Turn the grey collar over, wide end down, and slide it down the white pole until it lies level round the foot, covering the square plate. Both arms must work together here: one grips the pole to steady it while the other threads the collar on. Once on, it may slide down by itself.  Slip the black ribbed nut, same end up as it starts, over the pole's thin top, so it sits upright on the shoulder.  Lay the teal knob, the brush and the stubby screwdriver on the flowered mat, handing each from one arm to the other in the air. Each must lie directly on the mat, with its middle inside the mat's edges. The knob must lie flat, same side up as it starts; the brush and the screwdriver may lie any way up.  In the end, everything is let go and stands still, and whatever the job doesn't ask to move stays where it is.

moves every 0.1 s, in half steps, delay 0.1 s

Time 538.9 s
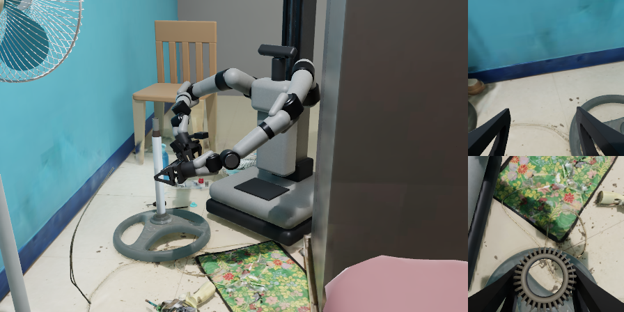C520 R464667671543583464448490415045e452617779 L435657621405527518521507598060e550602646

R452388522504508499490
R448394528502516493490
R446396530501520489490
R447400534497526484490
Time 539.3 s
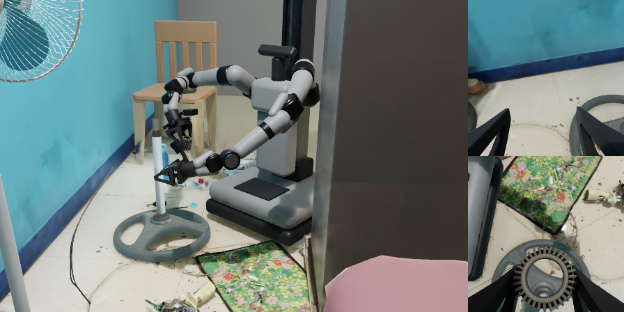C520 R455645675542582462442492419045e453602782 L435657621405527518521507598060e550602646

R447402537495530480490e532410536
R444408537493532480490
R446412533490532480490
R462442526494518487490
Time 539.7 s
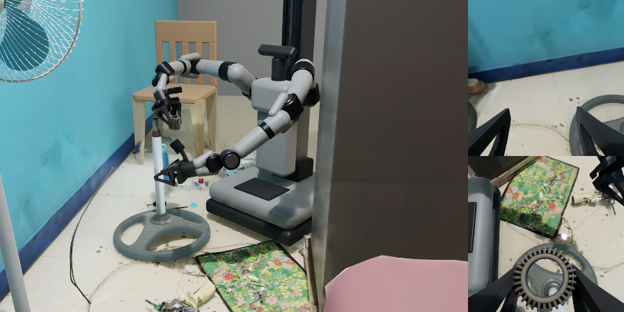C520 R444626681545573449427499432045e458588789 L435657621405527518521507598060e550602646

R471468518499506499490
R481480515
R482482513
R479480513
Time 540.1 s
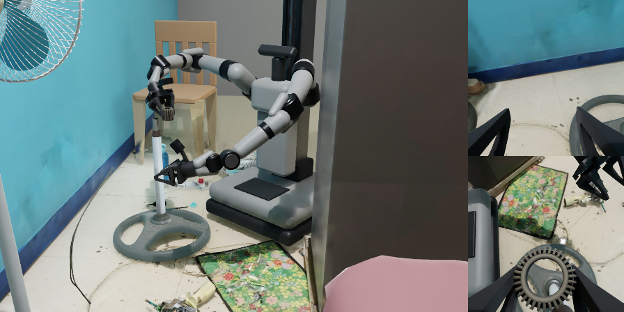C520 R438620685544571445422500437045e460583791 L435657621405527518521507598060e550602646

R482482513
R484482512
R484482512
R490486509
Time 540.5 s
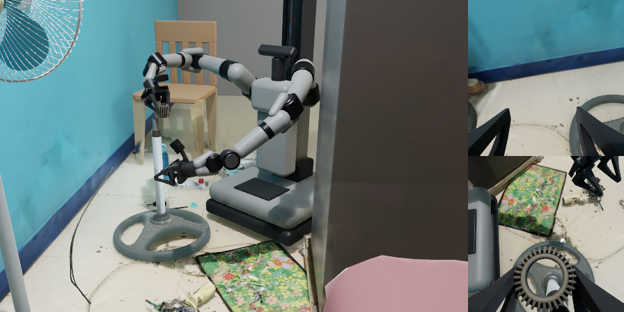C520 R433618687544571445422500437045e460583791 L435657621405527518521507598060e550602646

R493492507
R491496508
R487496509
R491498508
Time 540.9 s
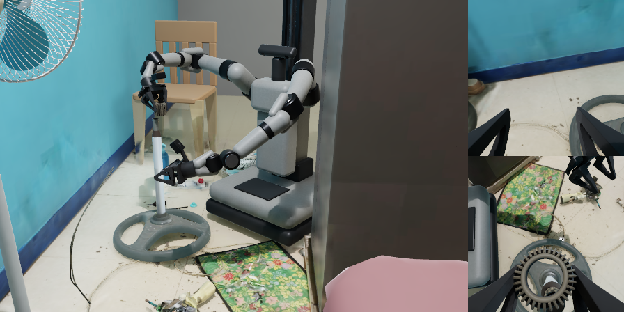C520 R431616688544571445422499437045e460583791 L435657621405527518521507598060e550602646

R493498507
R494500508
R493500507
R493500507
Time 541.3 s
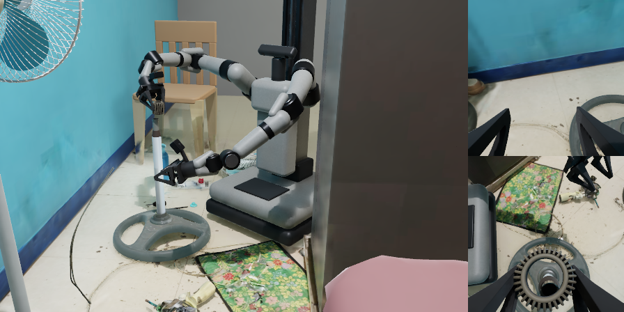C520 R428616689543571445422498437045e460583791 L435657621405527518521507598060e550602646

R495500507
R497502505
R495502507
R494502508
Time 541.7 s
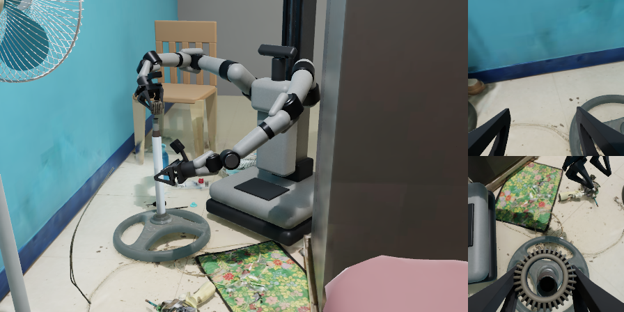C520 R427616690543571445422499437045e460583790 L435657621405527518521507598060e550602646

R495500507
R494500505
R494500505
R495502507
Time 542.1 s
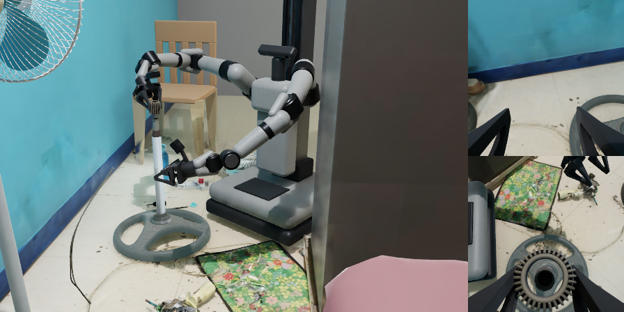C520 R425616691543571445422498437045e460584790 L435657621405527518521507598060e550602646

R497502505
R498500504
hold
R504500502
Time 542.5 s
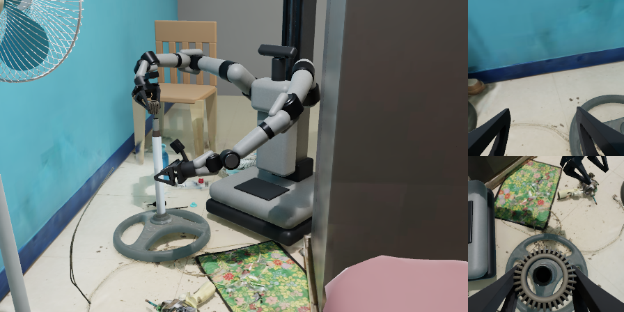C520 R424616692543571445422498437045e460584790 L435657621405527518521507598060e550602646

R504500502
R504500502
R504500502
R504500502
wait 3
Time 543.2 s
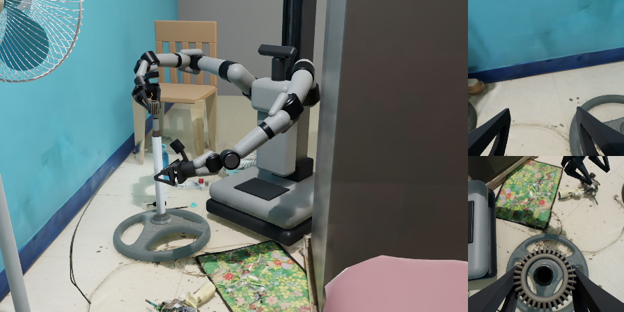C520 R424616692544571445423499437045e460584790 L435657621405527518521507598060e550602646

hold
R504510502
R506518500
R506522500
R503522500
R503520500
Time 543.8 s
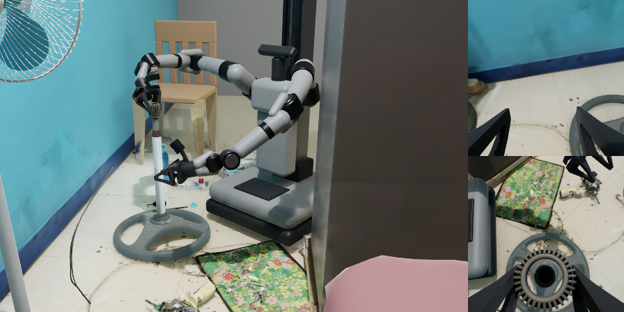C520 R425619692544572446423499436045e460584790 L435657621405527518521507598060e550602646

R501518499
R503518500
R501516499
R501516499
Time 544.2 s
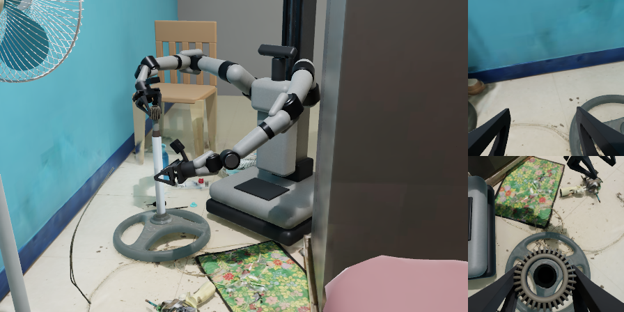C520 R425622692544572446423499436045e460584791 L435657621405527518521507598060e550602646

R501514499
R501514499
R501514499
R501514499
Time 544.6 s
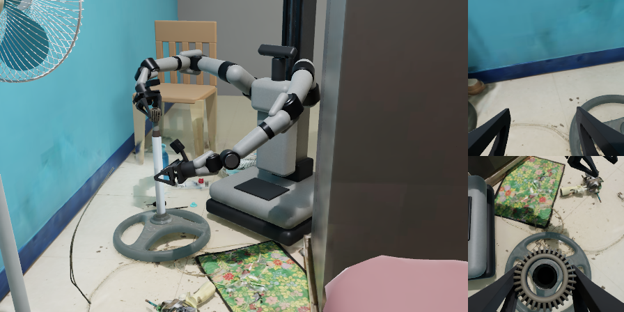C520 R425624692544571446423499436045e460585791 L435657621405527518521507598060e550602646

R501514499
R501514499
R501514499
R501514501
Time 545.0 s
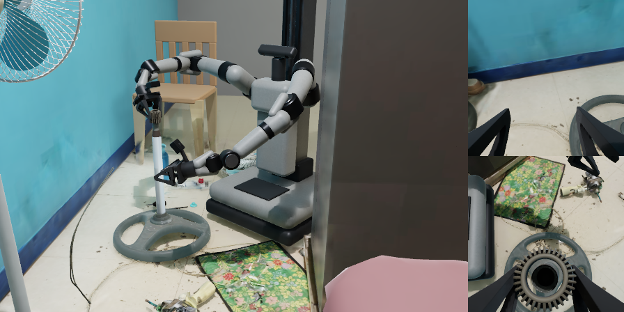C520 R425625692545571445423499436045e459585791 L435657621405527518521507598060e550602646

R500514500
R500514500
R501512499
R501508499
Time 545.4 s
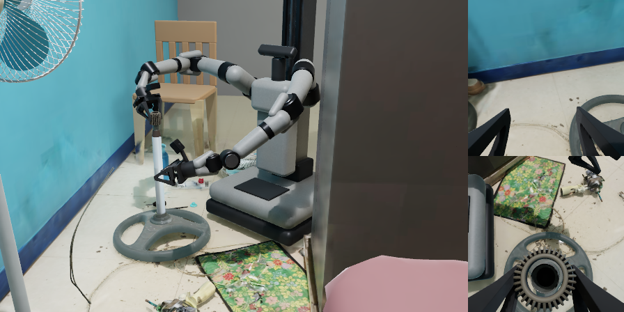C520 R425627692545571445423499436045e459586791 L435657621405527518521507598060e550602646

R500504500
R500504500
hold
R500504500
R500504500
hold
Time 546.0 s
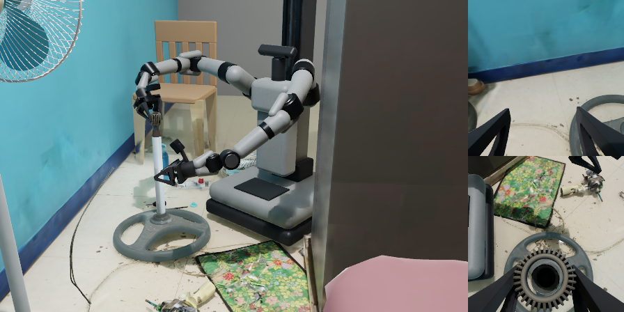C520 R425628692545571445423499436045e459586791 L435657621405527518521507598060e550602646

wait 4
R499502501
R497502503
R497504503
R497506503
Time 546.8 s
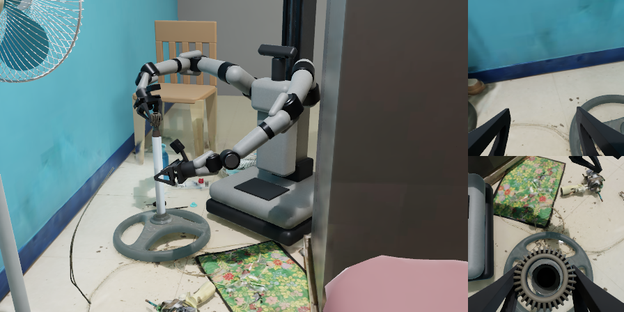C520 R425628692545571445423499436045e459586791 L435657621405527518521507598060e550602646

R497508503
R496508501
R497510500
R497510500
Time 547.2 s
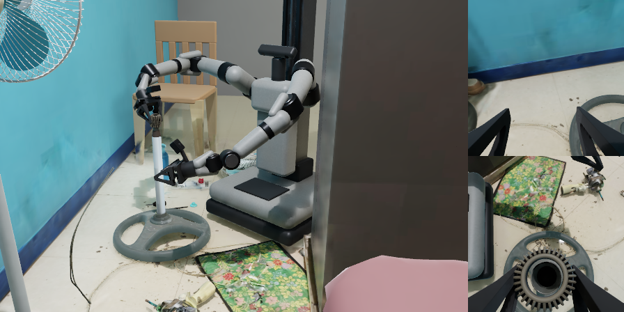C520 R425630692544571445423499436045e459586791 L435657621405527518521507598060e550602646

R499510501
R499510499
R499510499
R500510500
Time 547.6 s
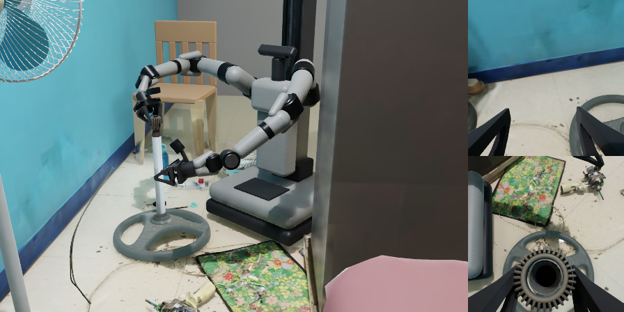C520 R425632692544571445423499436045e459586791 L435657621405527518521507598060e550602646

R499512501
R500512500
R499510499
R499512501
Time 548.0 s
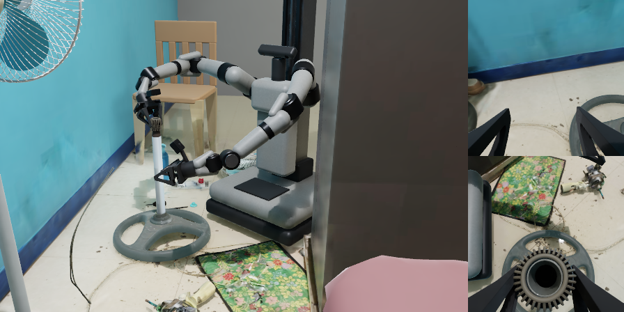C520 R425633692544571445423499436045e459587791 L435657621405527518521507598060e550602646

R499512501
R499514501
R499512499
R497512500
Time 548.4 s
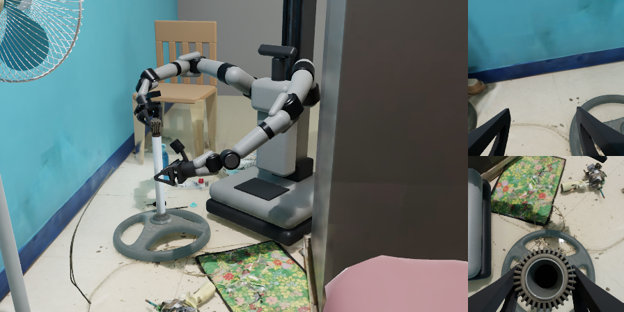C520 R425635692544571445423499436045e459587791 L435657621405527518521507598060e550602646

R499514501
R497514503
R497514503
R497512500
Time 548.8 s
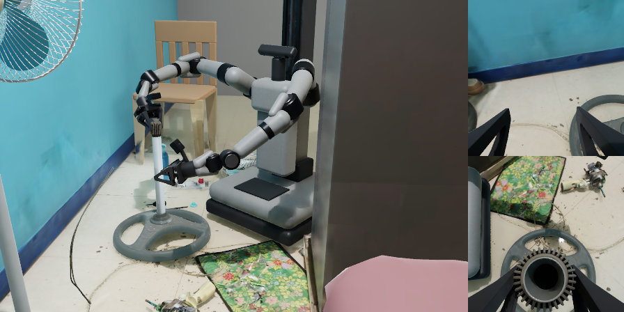C520 R425637692544571445423499436045e459588791 L435657621405527518521507598060e550602646

R497514500
R497514503
R497514503
R497514500
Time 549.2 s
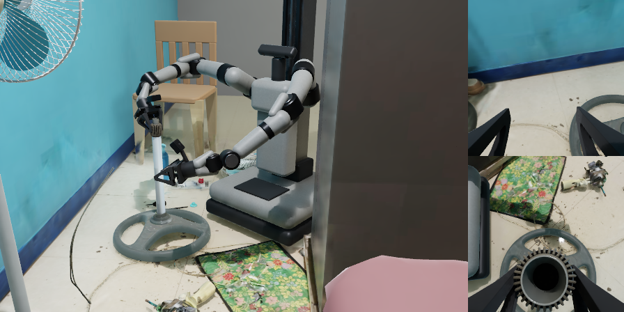C520 R425639692544571445423499436045e458589791 L435657621405527518521507598060e550602646

R497514500
R497514503
R497518503
R498520504
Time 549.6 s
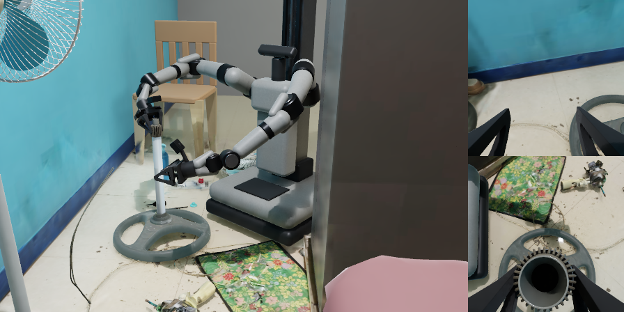C520 R425640692544571445423498436045e458589791 L435657621405527518521507598060e550602646

R497516503
R497512500
R497512500
R496512501
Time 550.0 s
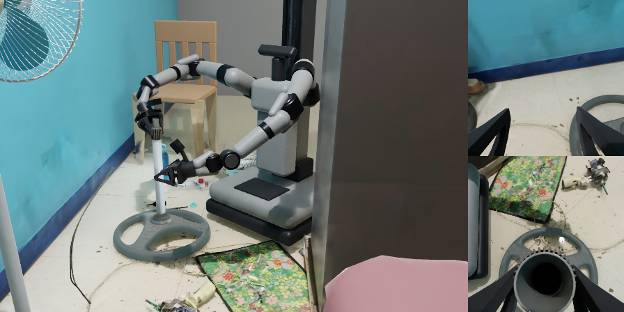C520 R425643692544571445423499436045e458590790 L435657621405527518521507598060e550602646

R497514503
R499512501
R499514501
R496512501
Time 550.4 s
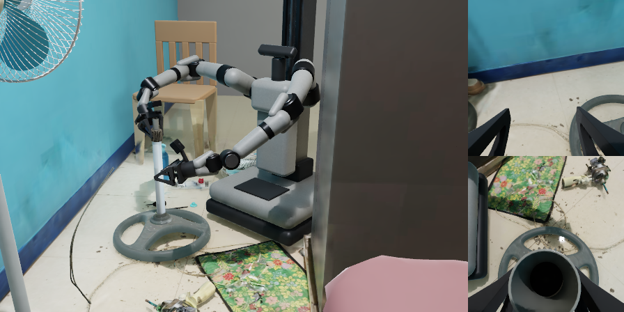C520 R425645692544571445423499436045e458591790 L435657621405527518521507598060e550602646

R496514501
R499514501
R496514501
R496514501
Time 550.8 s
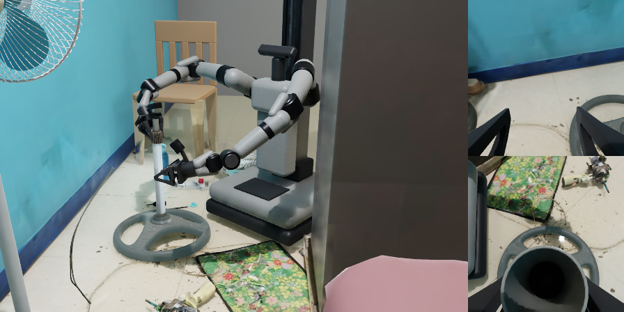C520 R425647692544571446423499436045e457592790 L435657621405527518521507598060e550602646

R496512501
R497512503
R496512501
R496514501
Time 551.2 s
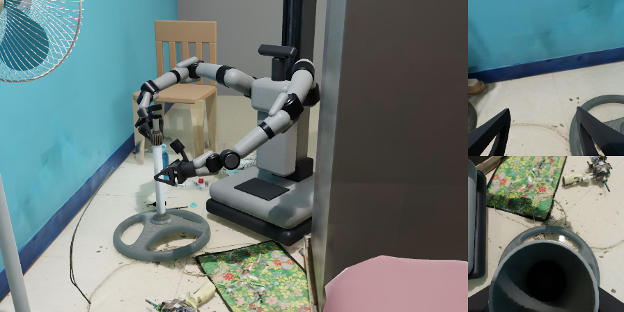C520 R425648692544571445423499436045e457593790 L435657621405527518521507598060e550602646

R497512503
R496512504
R497512503
R496512504
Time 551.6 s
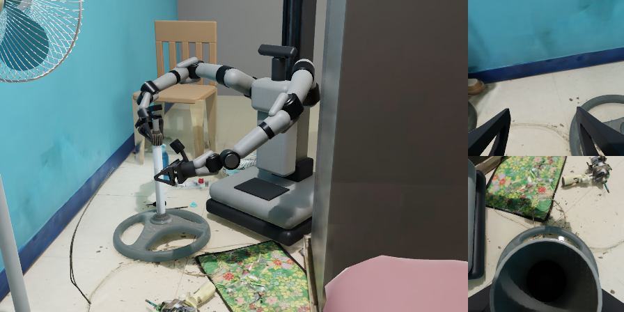C520 R425649692544571445423498436045e457593790 L435657621405527518521507598060e550602646

R497512503
R500500500500500500490
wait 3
R497502500500502500526
R499502501500500500526
R499502501500500500524
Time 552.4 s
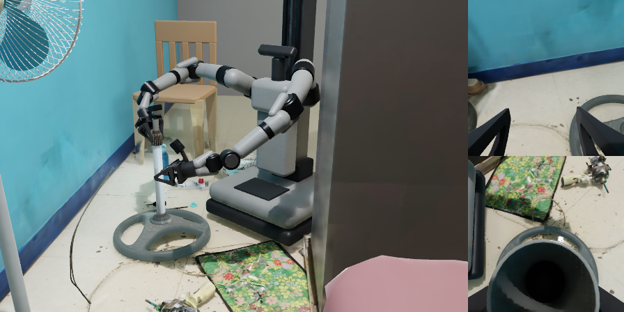C520 R425649692544571445423498436055e457593790 L435657621405527518521507598060e550602646

R500500500500500500506
hold
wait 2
R482466522
R464434543
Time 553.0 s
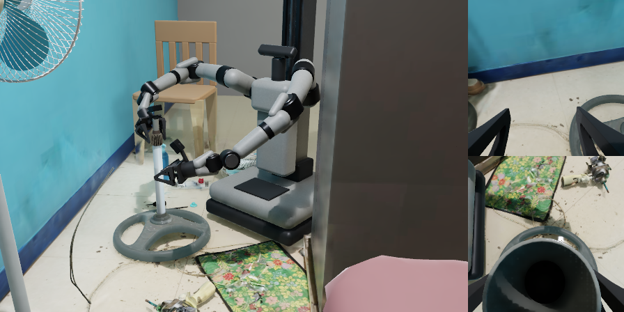C520 R425649692544571445424498436069e457592790 L435657621405527518521507598060e550602646

R459422556
R471422548
R489452526
R494478511
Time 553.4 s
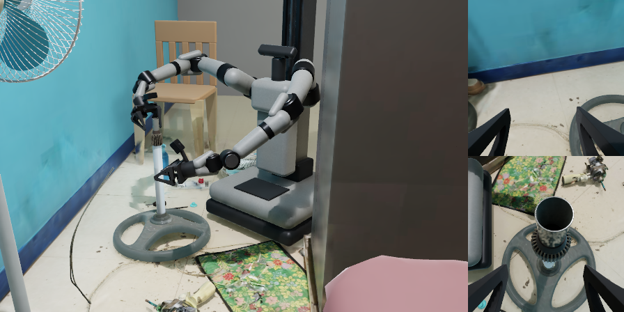C520 R419637701544571445423498436069e460585792 L435657621405527518521507598060e550602646

R500492500
R504492499
R503492497
R503494497
R503494500
R503494500
R503494497
R503494497
R503494500
R501494499
R501494499
R501494499
R501494499
R501494499
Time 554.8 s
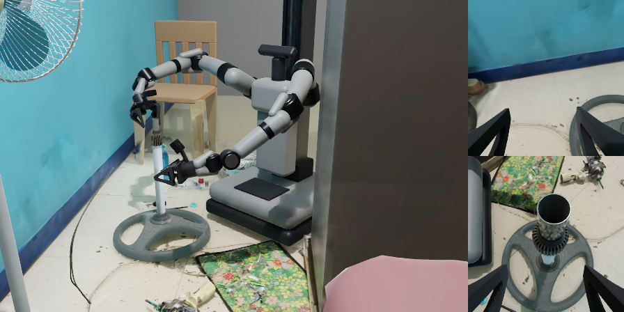C520 R418636702543572445423498436069e461583792 L435657621405527518521507598060e550602646

R501494499
hold
hold
hold
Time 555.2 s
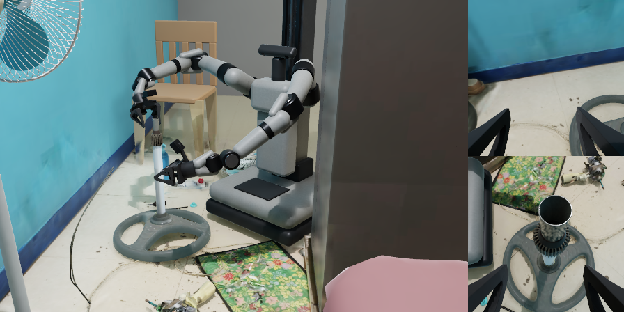C520 R419636702544571445423498436069e461583792 L435657621405527518521507598060e550602646

R500506503503500500500e500500500
R498526513508502503500e501498501
R494556529516504509500e505494503
R493586549525504515500e510492505
R498608566530504519500e512488508
R500608578531502523500e515486508
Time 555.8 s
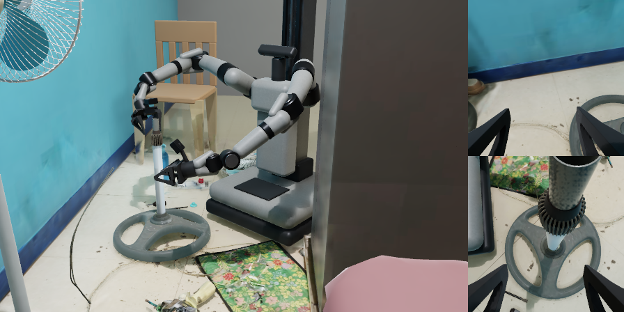C520 R418648709538580453422501438069e462583793 L435657621405527518521507598060e550602646

R500602586533498527500e519482510
R503598599532494530500e521480511
R514596606532490530500e523480511
R520586609530488527500e525480513
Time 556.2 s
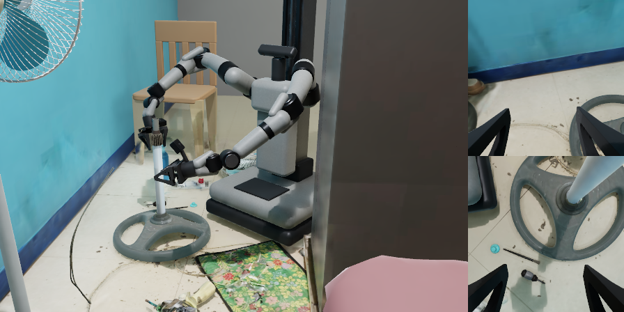C520 R419671728524594474423502437069e466580795 L435657621405527518521507598060e550602646

R523570600524484527500e526480511
R529558595520482525500e526480511
R537548583516480521500e526480511
R535536568513480518500e525482510
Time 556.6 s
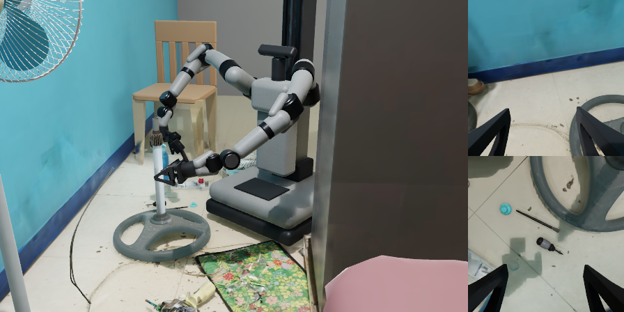C520 R425687749510599493430502429069e470577797 L435657621405527518521507598060e550602646

R533526554508482515500e522484510
R530518540505484512500e519486507
R523510528502488509500e515488505
R514504512501492507500e511492503
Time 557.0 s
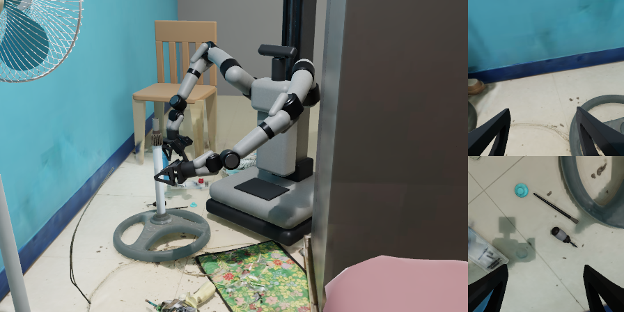C520 R433693760503600500438502422069e474574798 L435657621405527518521507598060e550602646

R504500504500496506500e507496502
R497496497
R496496498
R499496499
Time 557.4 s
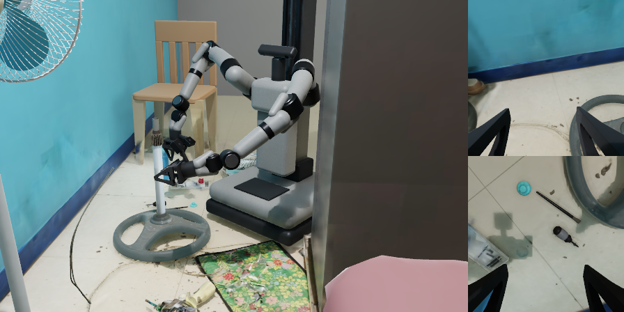C520 R434694761501600501439501421069e475574799 L435657621405527518521507598060e550602646

hold
hold
hold
hold
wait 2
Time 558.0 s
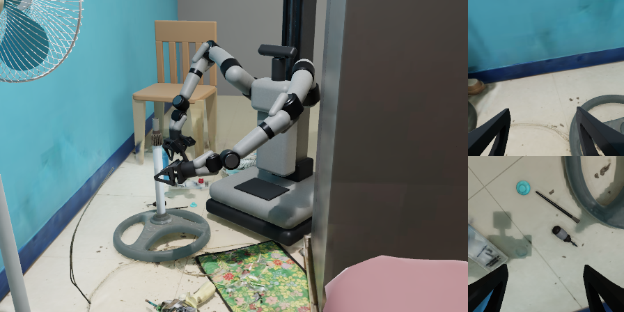C520 R434693761500600500440500420069e475573799 L435657621405527518521507598060e550602646

hold
L502518514506500497500e501508499
L512566559523500493500e507524496
L530624621546500485500e516548494
L560674680565500474500e526568493
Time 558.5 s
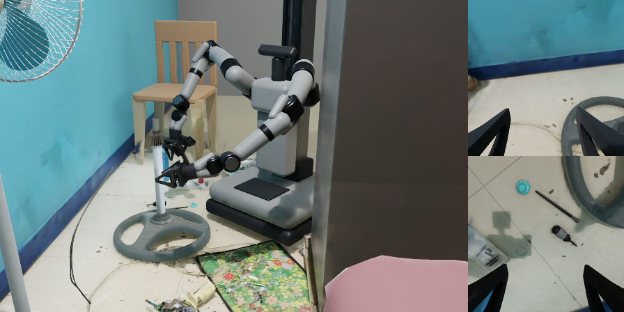C520 R434693761500600500440500420069e475573799 L436663628406526521521497598060e551605645

L586682716577496466500e533576495
L604658726580494460500e534576499
L611622713573496459500e534568502
L597578679557498465500e530554503
